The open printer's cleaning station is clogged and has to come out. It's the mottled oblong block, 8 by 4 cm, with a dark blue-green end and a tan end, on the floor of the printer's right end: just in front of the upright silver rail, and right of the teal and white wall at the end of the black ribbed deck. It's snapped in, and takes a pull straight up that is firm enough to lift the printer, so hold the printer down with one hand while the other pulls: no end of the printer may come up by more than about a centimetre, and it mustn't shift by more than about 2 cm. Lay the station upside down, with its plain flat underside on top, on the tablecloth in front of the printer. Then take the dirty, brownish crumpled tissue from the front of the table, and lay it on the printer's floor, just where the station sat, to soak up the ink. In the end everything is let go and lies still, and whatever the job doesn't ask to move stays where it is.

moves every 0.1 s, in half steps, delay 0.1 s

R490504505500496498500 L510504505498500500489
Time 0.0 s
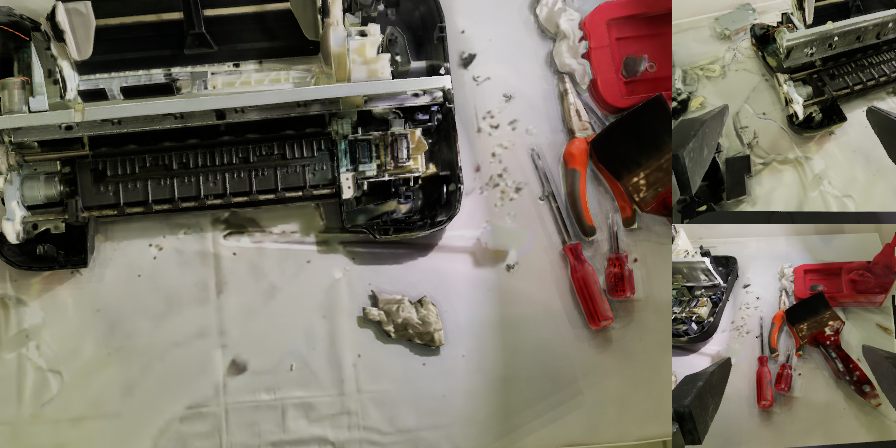C582 R580671252478558579596500527089e611575120 L417669254522556580596500473089e395585115

R479506509498490494500 L521506509496500500489
R461514520497480488492 L545510521494502500480
R442516531497474484492 L562514528492504500486
R461508524499482490494 L545506521496504498491
R459506524499482490494 L545506521496504498486
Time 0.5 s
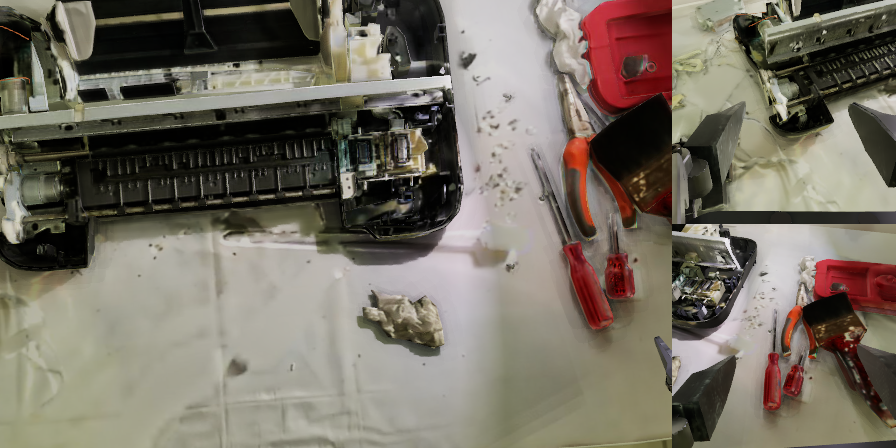C582 R572674256472561574591492540082e616578127 L427672258524560576596498472067e395591119

R446518525497476484495 L555516525492502500488
R452508525499480490500 L549508523494502498491
R452508525499478490494 L551506525494504498486
R444516529497474484495 L556516527492504500488
R456510525499480488500 L549510523494502498492
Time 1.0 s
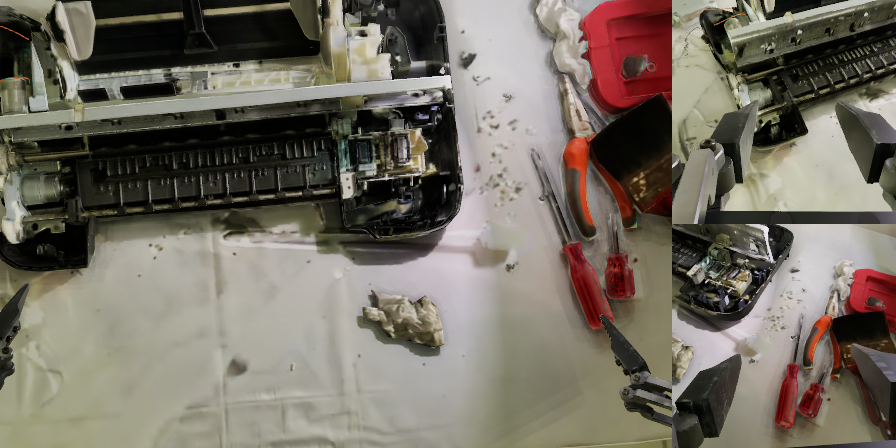C582 R560678261467568565579483558075e620583138 L439676264525566571595496470047e397599126

R454508527501480488495 L549512521494502498487
R446518527497474484500 L556518527492502500489
R454510525499480490500 L549512523494502500492e499528542
R456508529499480488495 L547510523494502498486e495526546
R446520527497474484500 L555520523490504499488
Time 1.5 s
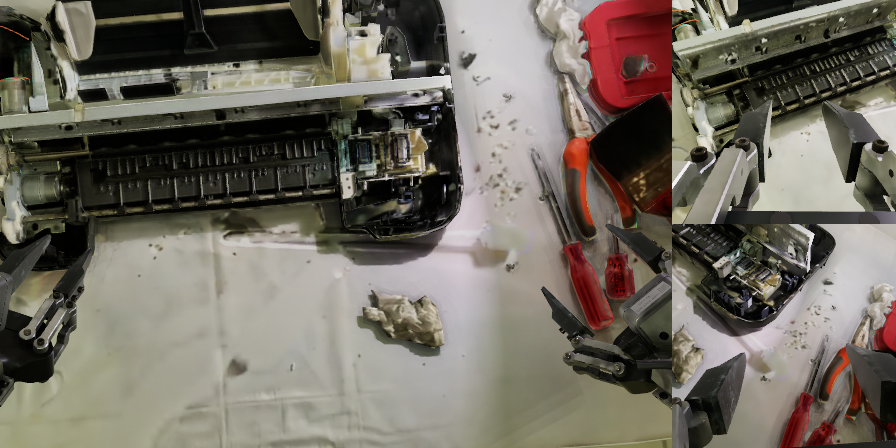C582 R549682266464574557565476572070e620591152 L450680269527570567595493469032e400609136

R454508529501480490500 L547512521494504500491
R456510527499480488495 L547512523494502500486
R448518529497476484495 L555520525490502499488e510532561
R454508527499482490500 L549512523494502498492e495520556
R454508529499480488495 L545514523494504500491
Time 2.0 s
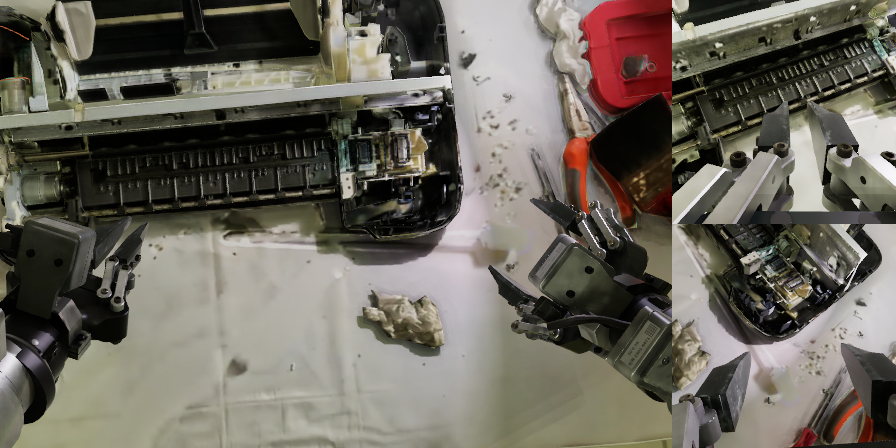C582 R536685273462579549546471584063e618599167 L463683275529574561594490468012e402616148

R446518529497474484500 L557520523490504499493
R452508529499480490500 L549512521494502500500
R454510529499480488500 L543518523494504502496e477504575
R450520531497474482500 L551532523490504499500e478502593
R456512527499482490500 L537520524494504502500
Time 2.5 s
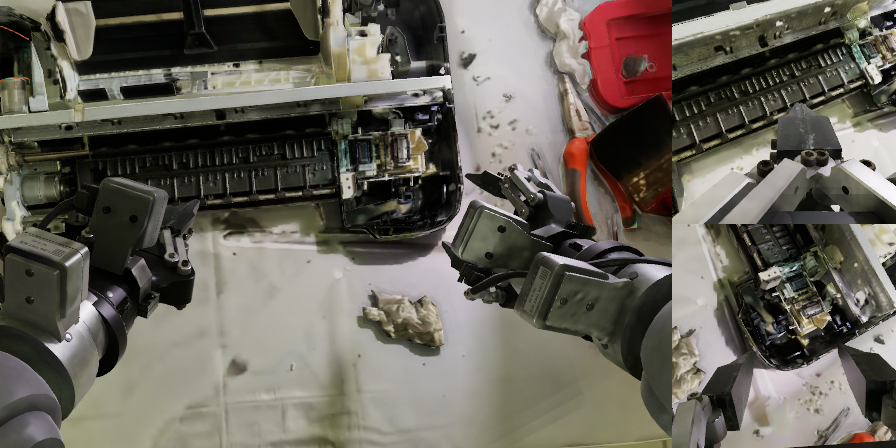C582 R525690278464585538523469592060e613604183 L476688281531578555593486467000e401620164

R466518532499482490500 L533530520494504502500
R472532528497476484500 L535542520492502500500e510508559
R472524530499480488500 L529538516492502500500e500500558
R480524527499484490500 L519532515494502502500
R491528521499486490500e470514530 L517528515494502500500
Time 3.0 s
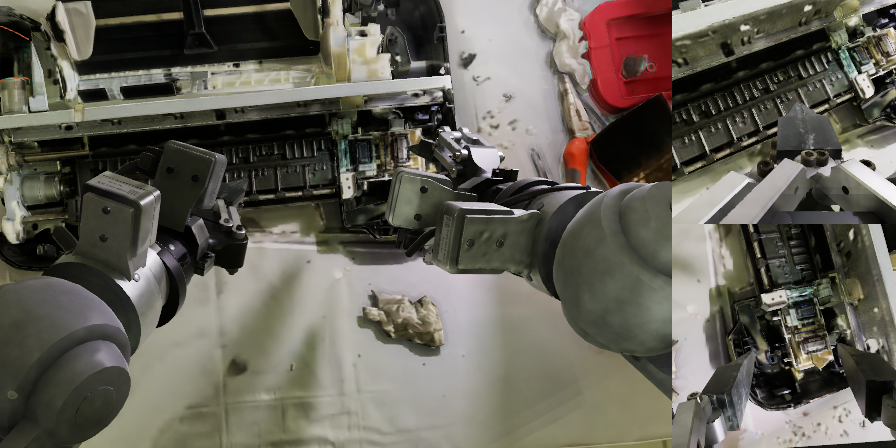C582 R518696284467589530504469595060e606608197 L483696286532581550593485466000e402621178

R493524520498488492500e471514522 L519526511e497494544
R491518515498492494500 L511522509496500502500e487488545
R495514516500494496500 L508518506
R495512510500494496500 L508512506
R500512508498494496500 L508512504498502500500e488488531
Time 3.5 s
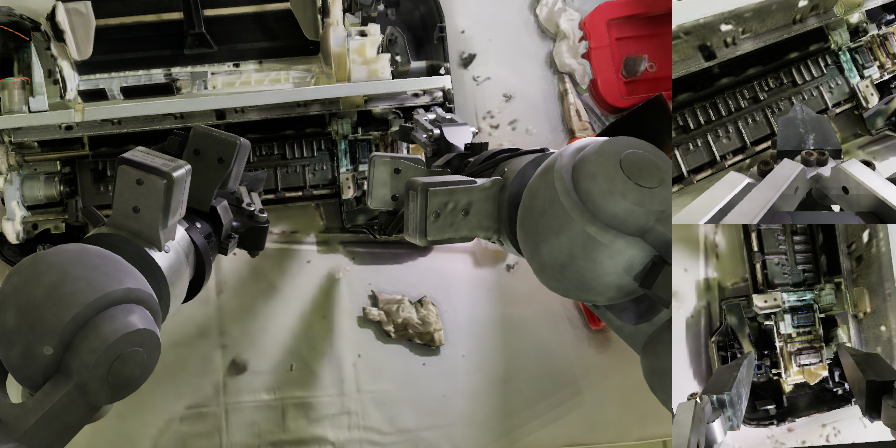C582 R516700288470591527495470595060e600610203 L487700288532582547593483466000e402620187

R496510508498494496500 L508512504e481482541
R497512510500496496500 L504512508
R496512508500494496500e482510505 L506514504498502500500
R498508506e486510501 L504508502e497492522
R498502502 Le493492518
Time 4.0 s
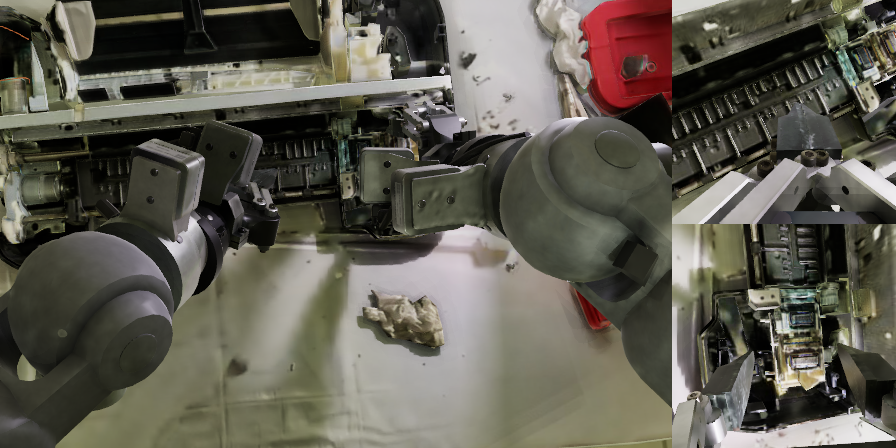C582 R515703290471592526489470595060e598610206 L489703288533583545592482465000e401619192

hold
hold
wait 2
R500506504 L500506500
R500512506 L500510500
R497526510 L498516498
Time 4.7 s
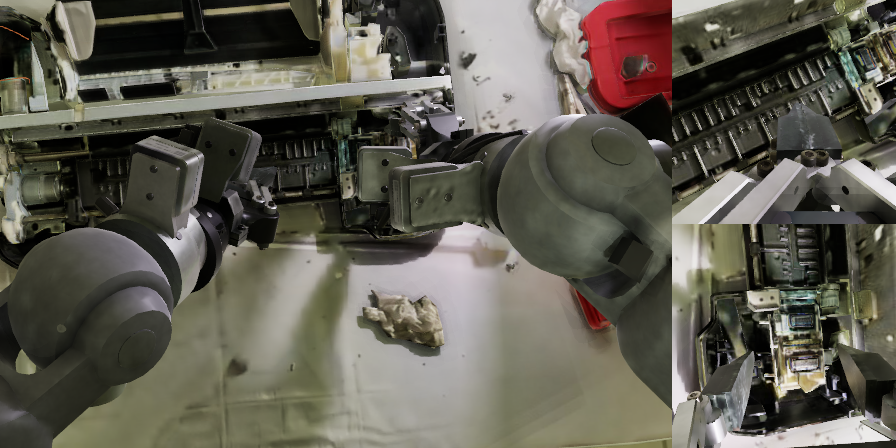C582 R515704290471592525489471595060e596611206 L489704289533583545592482465000e400617194

R495532514 L498520498e488486527
R496526508 L498516498e484482533
R496520506 L494514502
R494518508 L498512500
R494518506 L500512498
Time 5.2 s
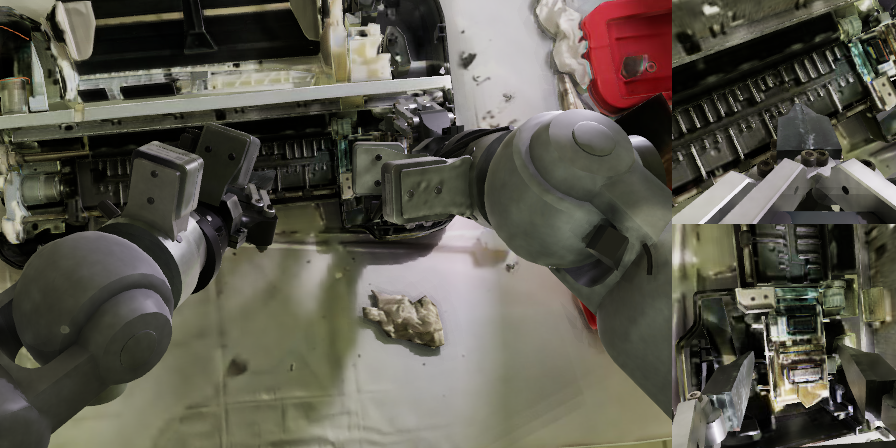C582 R514710292471592525489471595060e593613207 L488707289533583545592482465000e398615198

R496514506e482512497 L502510498e495490520
R496512506e484512497 L500508498e493488524
R494514502 L494508502
R496516502 L496510500
R498512502 L498510498
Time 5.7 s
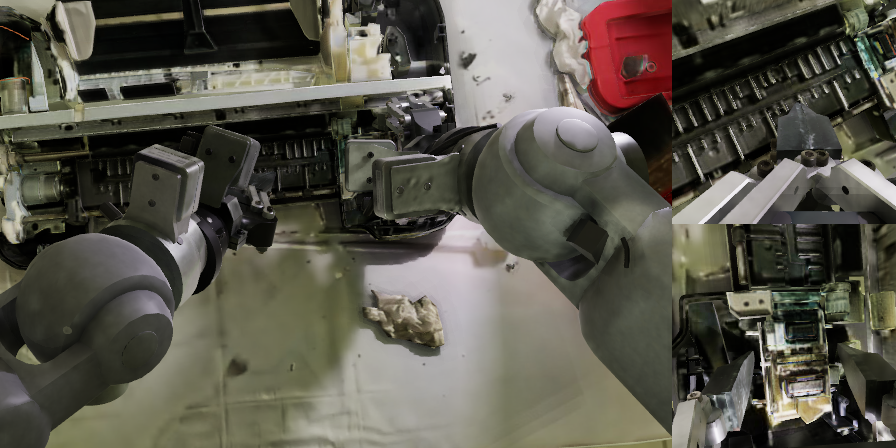C582 R513713293471592526489470595060e590615207 L488709289533582546592482465000e397614200

R498506502500500500460 L498508496
R498502500500500500460 L496508496e497494512
R498500500500500500460 L496508494e497494512
R498500500500500500460 L496508494
R498500500500500500460 L496508494
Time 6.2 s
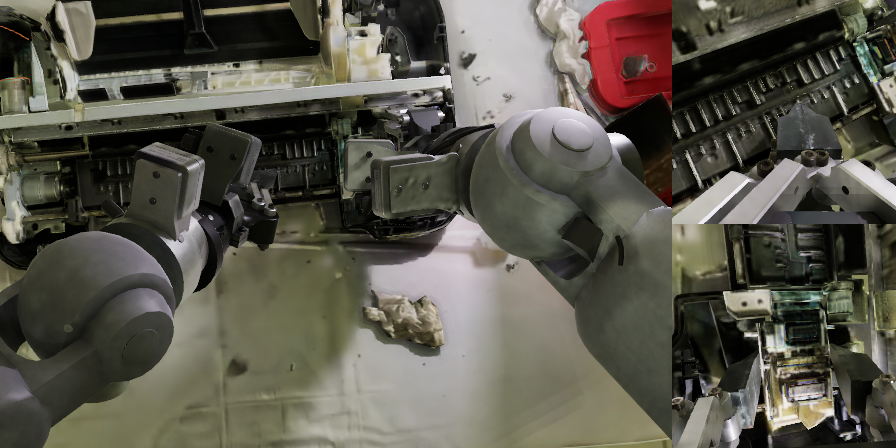C582 R513714294471592526489470595048e589615207 L489709290534582546592482465000e397613201

R498500500500500500460 L496508494
L496508494
L494508494
L494508494
L496508494
L496508494
L496508494
L494508494
L494508494
R498496500 L496510494
R498492500 L496510494
R500484500 L494510494
R498474500 L494510494
R498458498 L494510494e495492514
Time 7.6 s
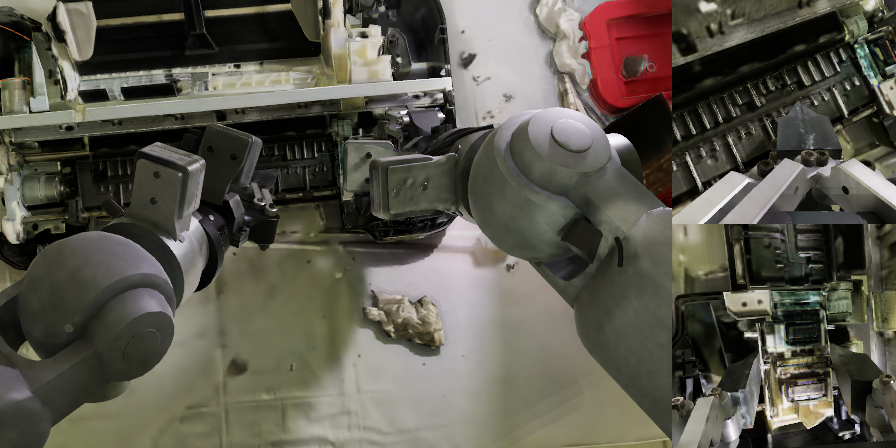C582 R513713293472593525489471595047e590615207 L489709290534582546592482465000e397613202

R496444498500500504460 L494510494e495490516
R498438492493504510460 L492510494
R503438484489506515460 L492510492
R503442482485508521460 L491502489498498498500
R507450478479512523490e515500477 L489494487500498492500
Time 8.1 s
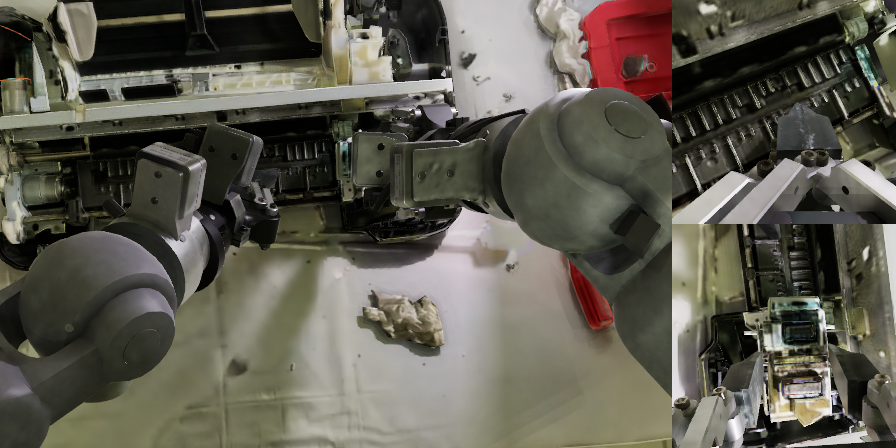C582 R512699288463591518495479598046e595612205 L488709289534582546592481465000e395611202

R509454479476514525490e511502477 L487474481505498480514
R505452478478514527490 L487456479510498473506
R507456478478512525490 L488448471510496469510
R503456480476512525490 L492446463510496467506
R495458482476512525490 L497448454512498467515
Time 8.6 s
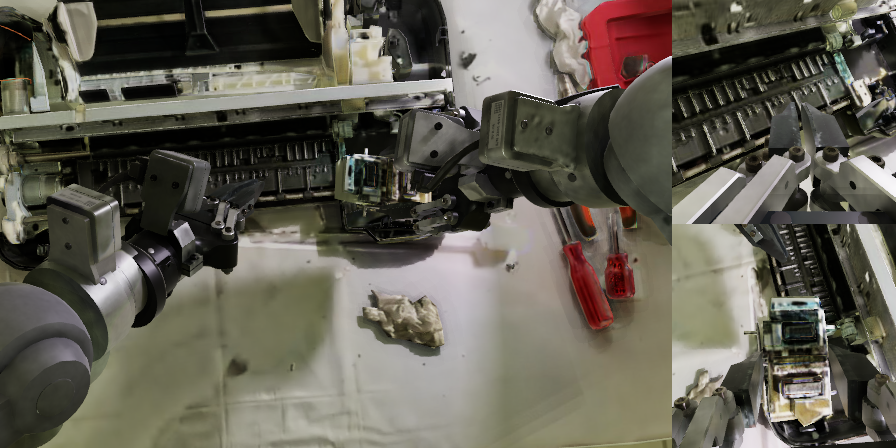C582 R511687281443582503508502600046e598612200 L485698284551567553586462466010e385606192

R491460483476514525490 L497448448512498467511
R487460481476514525490 L498450442510496467517
R485460481476514525490 L497450444508496466512
R483460481476512525490 L499450444510498467518
R483460481476512525490 L497450446510496467513
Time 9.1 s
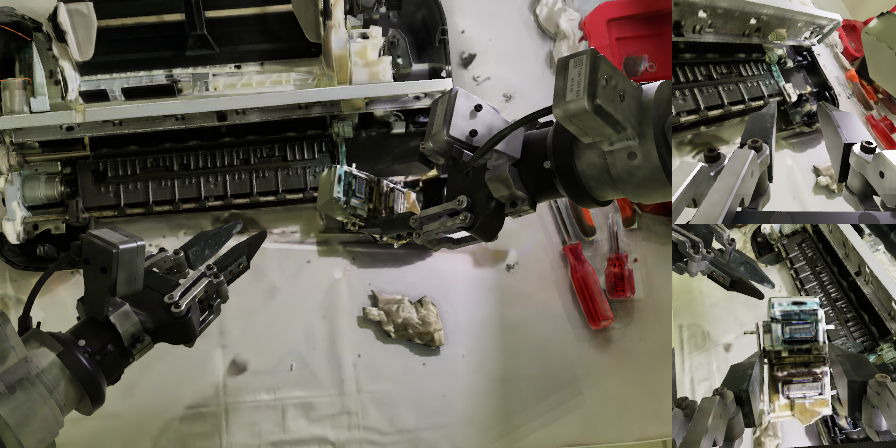C582 R506676275426567493515526595046e598613197 L484684271567542561571441462032e377600179

R483460483476514525490 L495454444510496469518
R483460481474514525490e511496489 L495454444510496469512
R483460479474512527490e515492489 L493454445510496467518
R487466477477510523490 L491456447510496469513
R485464477477512523490 L491458447510496469517e513510445
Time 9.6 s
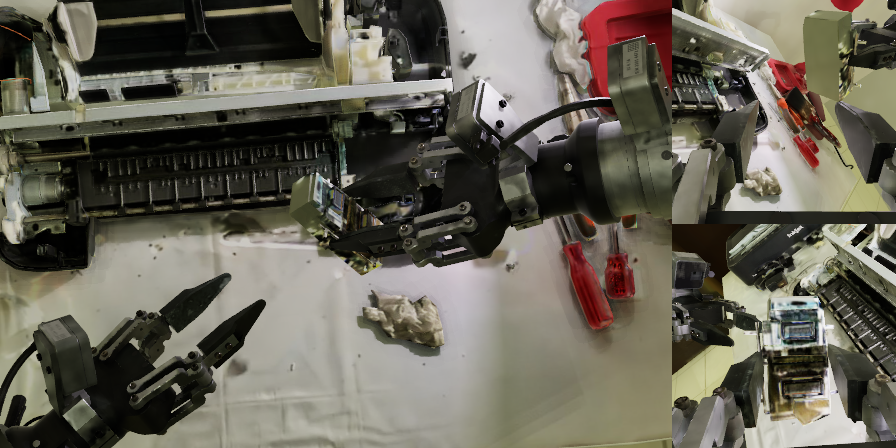C582 R501665270411545490516550585046e599614194 L484670257574513566552426457058e376598168

R481460479474512525490 L495456448510496467511e522518439
R481458479474512527490e511498479 L498460464508494468507
R481460479476514527490e515494477 L505460480510496469500
R487472475477510521490 L518458507512496469500
R484468473477508521490 L525468526510494471500e564556474
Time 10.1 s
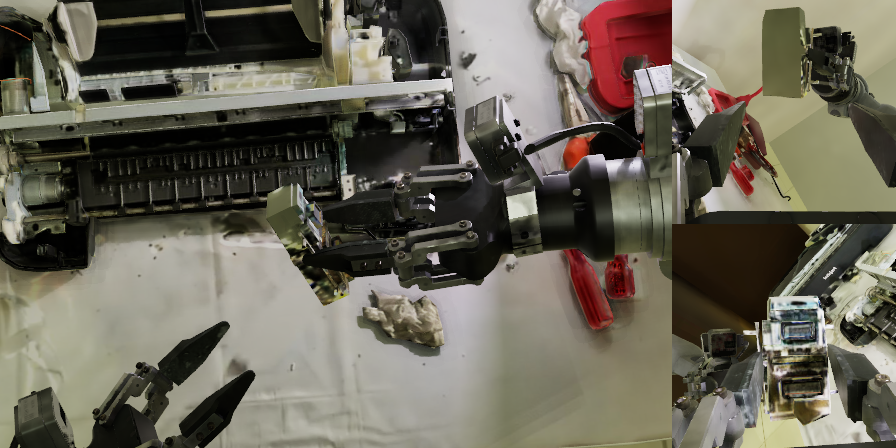C582 R495654265403521492510571569046e599615188 L485657249571483568529418450069e382604159

R487472485485508517490 L522476527507496478500e558548475
R493482490491506511490e519488491 L511486523505496486500
R496490496496504506490e524484503 L501496512
R502502494 L502500506
hold
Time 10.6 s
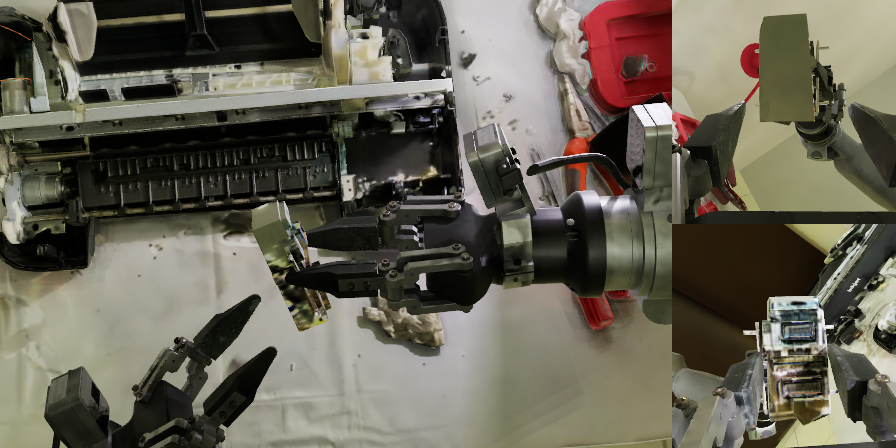C582 R493650262401512495506578563046e600615185 L489653253567472569520418447069e391612157

hold
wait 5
L500500504500502496500
L502502508500506494500
L507502518502508492500
L511502523505508490500
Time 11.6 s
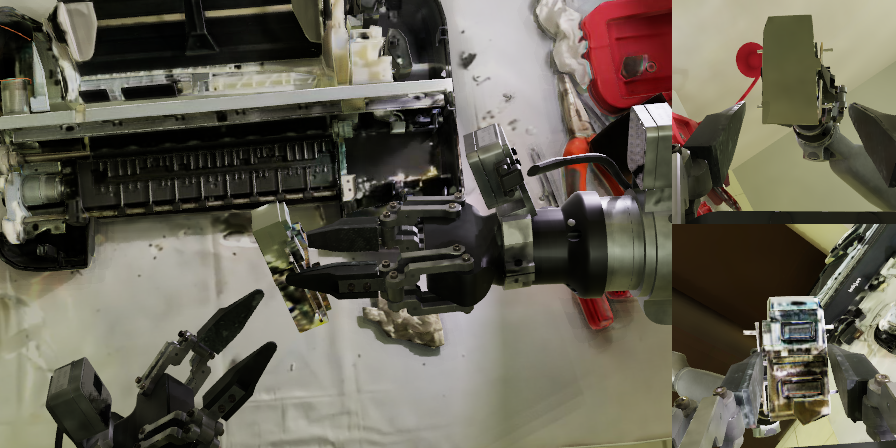C582 R493650262401512495506577563046e601615185 L490653255569469566514417446069e393614158

L509502517502504494500e523518509
L507504510
L509500509
L514498507500502498500
L514496507
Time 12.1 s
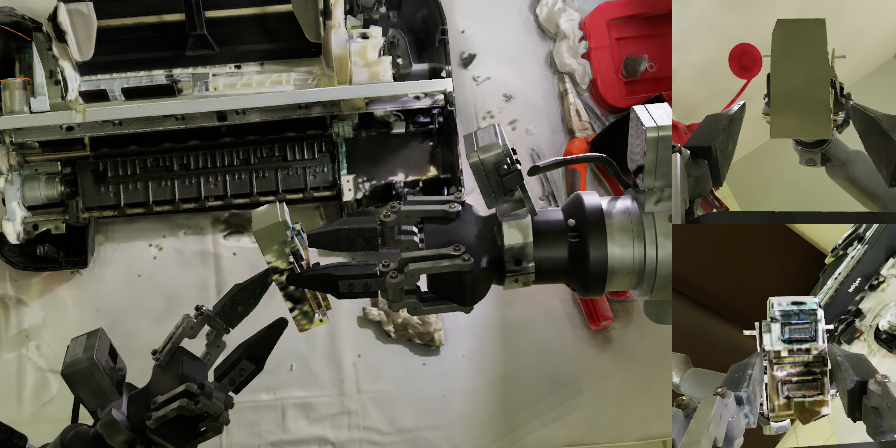C582 R493650262401512495506577563046e601615185 L492653259569466564510418444069e397617161

L510500505
L512500503
L514498505
L510498503
L506498498500500500460
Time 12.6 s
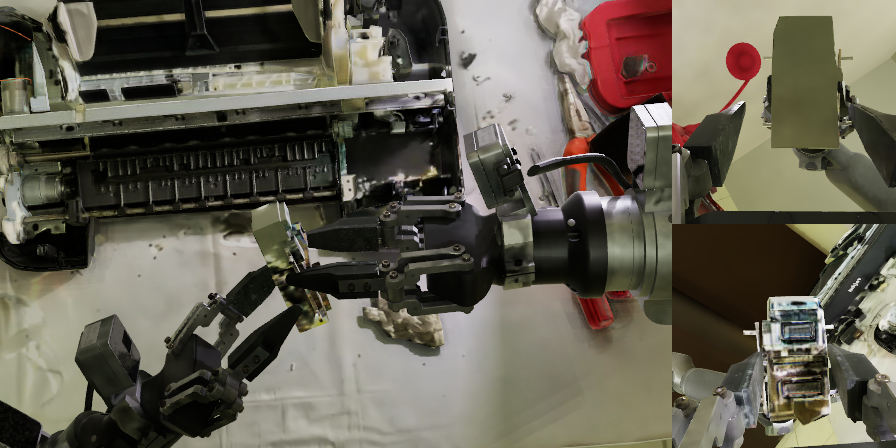C582 R493650262401512495506577563046e601615185 L494652261569465564510418444069e398618162

L504500496500500500460
L504498496500500500460
L502502498500500500460
L502502498500500500460
L500504498500500500460
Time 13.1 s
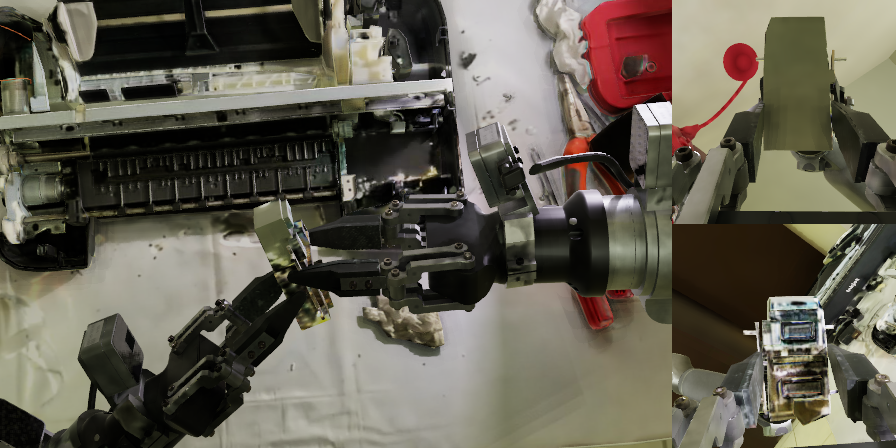C582 R494650263401512496507577563046e601615185 L495652260569465564510418444042e398618162

hold
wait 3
R498498498500500500522
R498500498500500500522
R498500500500500500519
R502506502498500498507
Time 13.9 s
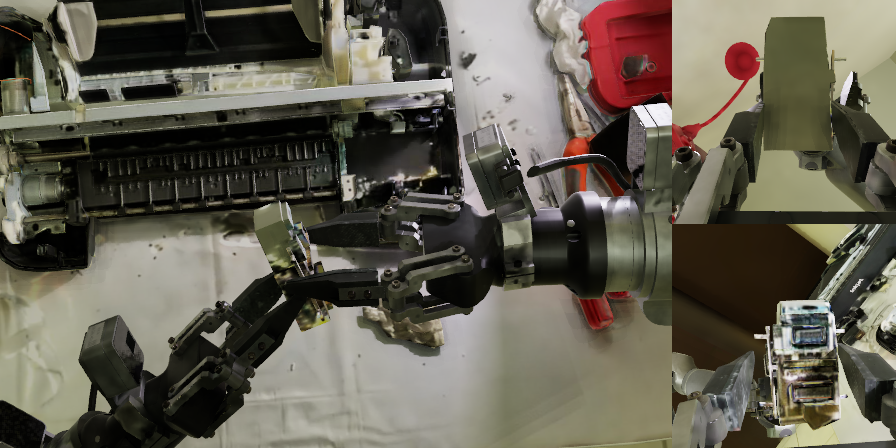C582 R493649262401511495506577563065e601615185 L495653260569465564510418444042e398618162

R504506502 L502496500
R504506502 L502496500
R504506502
R502504502
R508500500 L496498498
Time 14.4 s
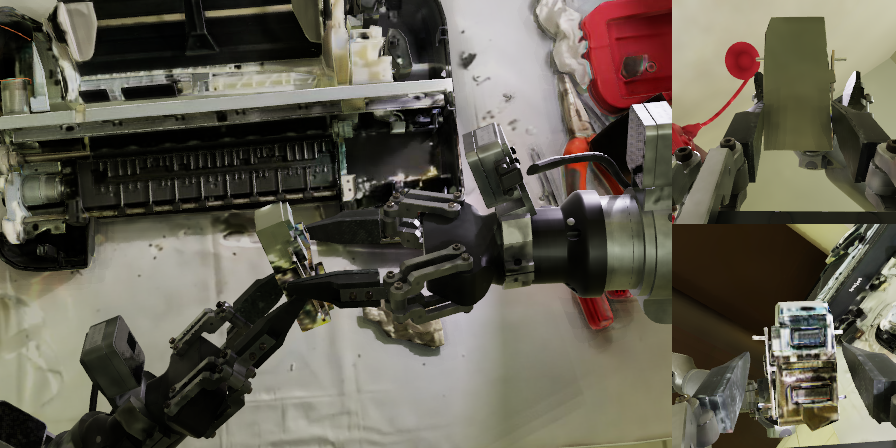C582 R493649262401512495506578563066e602614185 L495653260569465564510418444043e398618162

R516500501 L492500494
R530500500 L487514491498500508490
R540500502502500498500e541466513 L481524491493500516490
R540512500507498490500e549458519 L478532493490502525490
R537530492509494481500 L482536493490502531490
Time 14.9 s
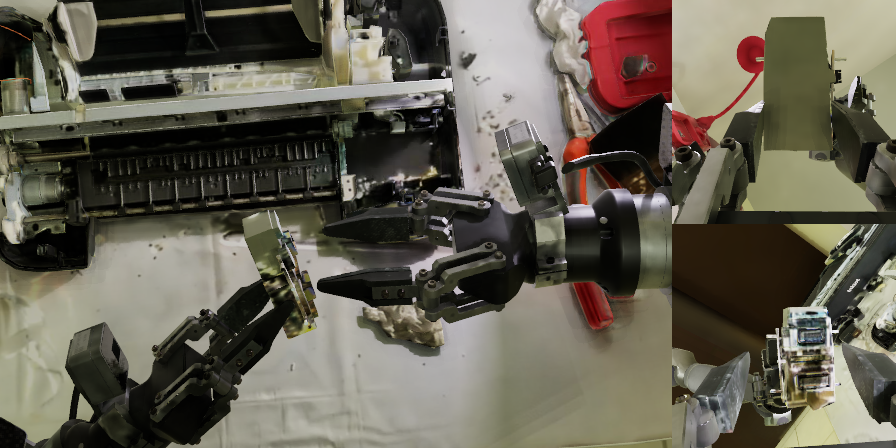C582 R500650263401515495508576564066e606610186 L491658259573476565519417448043e393614162

R527534490511492477500 L482538495490502533490
R523536489514492475500 L484538493490504535490
R523536489514490475500e529466516 L484538493490504535490
R523536487514490475500e531464518 L486536495488504535490
R523538487514490475500 L488536495488504535490
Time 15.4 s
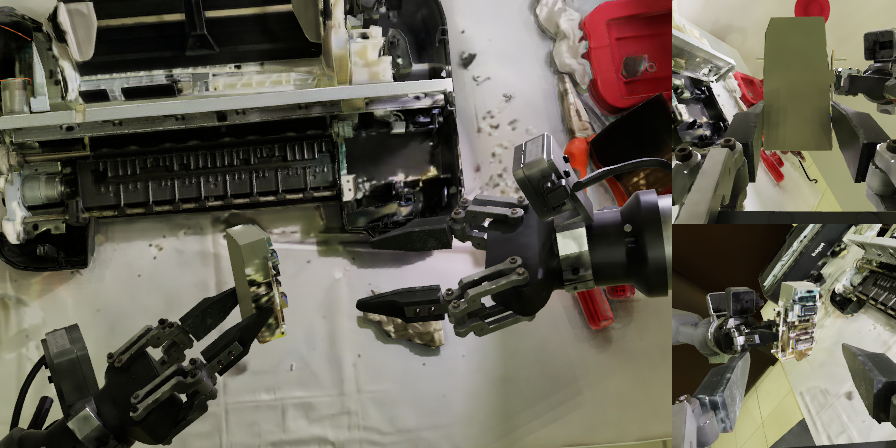C582 R507661260408538491520566573066e614603189 L486670258577509564546423456043e381603162

R521538487514490475500 L486532497490502535490e474470498
R521538489514492475500 L486534495490502535490e480474499
R521536487514492475500 L484534497490502533490
R521536485514490475500e519470513 L482536499490504535490
R519536487514490475500e519470515 L484536497488504535490
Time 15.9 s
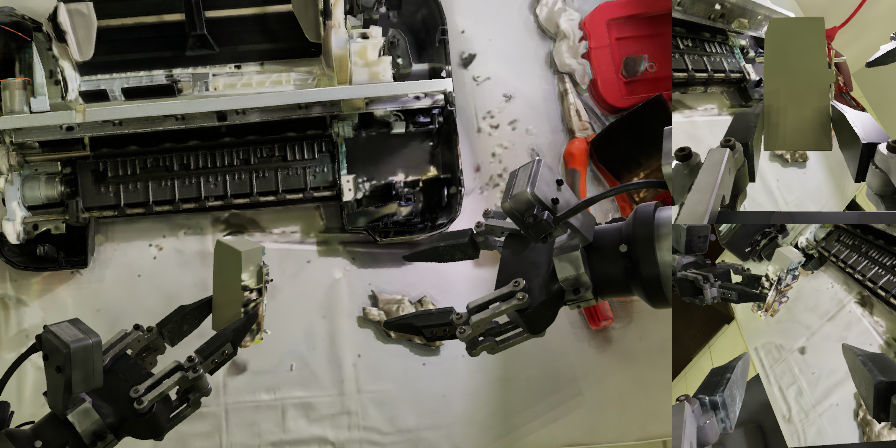C582 R513672257420559491528550582066e618597190 L481682257569541559569439462043e375597164

R521538487514490475500 L486534499488502535490
R519536485512490475500 L486536497490502535490
R521536485512492475500 L488534497490504535490
R519534487513492477500 L486536497490504535490
R519538485514490475500e507484512 L488534501490504533490
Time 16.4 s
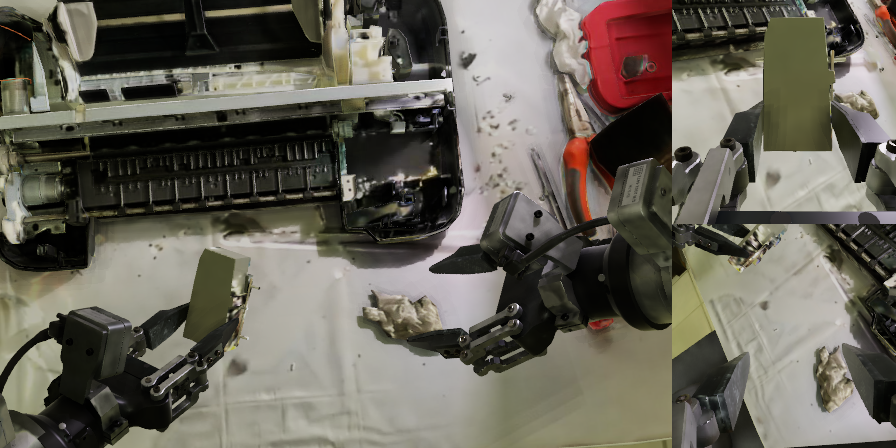C582 R520682255437578494532532589066e620593192 L476694256551569552586462466043e375598168

R519538485512490475500e505486516 L488538499490502535490e527534512
R515538487512490475500 L488538501490502535490e535542514
R509538491512490475500 L492538500488502533490
R492538492511490477500 L490540503490502533490
R484534497511492481500 L492538500492502530490
